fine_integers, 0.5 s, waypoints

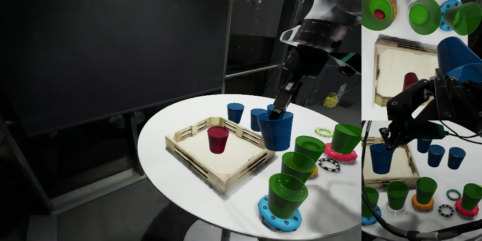R 526 146 217, 10 28 -95, -37 90 23, 6. Camera 286 563 448, 76 -42 -49, -51 -86 -4
52557,14562,21747,-5430,29115,3967,555

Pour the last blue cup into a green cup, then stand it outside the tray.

43316,10622,21690,-1311,30586,2723,0
